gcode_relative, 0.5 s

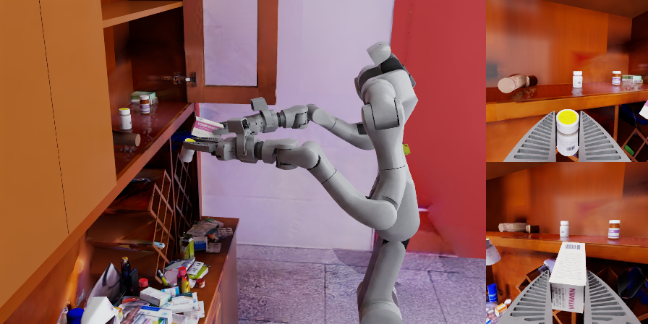R 561 -107 521, 91 40 -8, 40 -92 1, 55. L 586 167 556, 95 -31 -5, -31 -95 0, 36. Camera 175 1778 1093, 14 -93 -34, -99 -15 0

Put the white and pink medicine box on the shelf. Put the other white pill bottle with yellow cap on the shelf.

T1 G91 G1 X83.0 Y5.3 Z85.6 A0.2 B0.5 C-3.6 S44.2
T2 G91 G1 X87.0 Y-15.0 Z79.7 A0.4 B2.2 C2.3 S24.8
